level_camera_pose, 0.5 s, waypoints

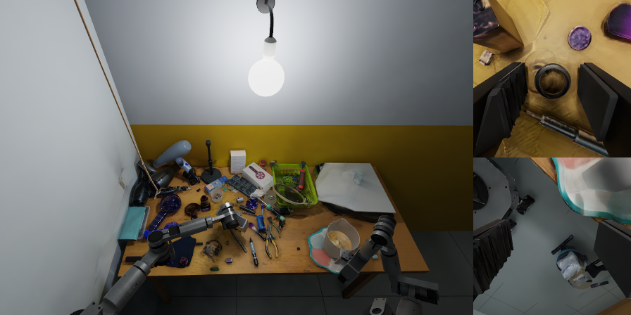R 469 1018 364, -1 100 0, 76 0 65, 72. L 23 1115 616, 15 96 25, 86 0 -51, 44. Camera 1133, 2 71 70, 100 -2 0
R617755341499600500576500565072 L506779404515596525586500449044

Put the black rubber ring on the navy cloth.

L506779404515596525586500449020
